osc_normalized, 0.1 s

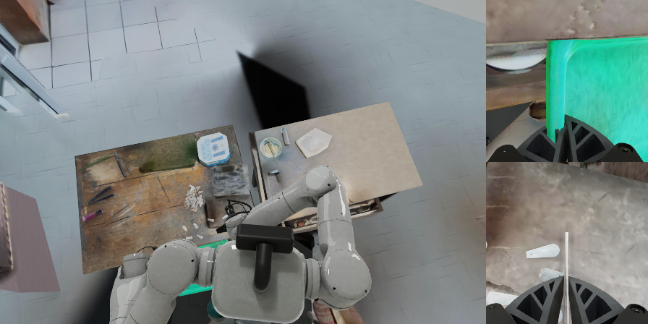R 205 95 14, 30 16 -94, 48 -88 0, 4. L 7 291 -17, 11 -37 -92, 26 -89 38, 2. Camera -37 48 1327, 36 2 -93, 10 -99 1

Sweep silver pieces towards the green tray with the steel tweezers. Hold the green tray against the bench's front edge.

[-0.013, 0.032, -0.001, 0.003, -0.001, 0.015, 1.00, 0.000, 0.000, 0.000, 0.000, 0.000, 0.000, 1.00]
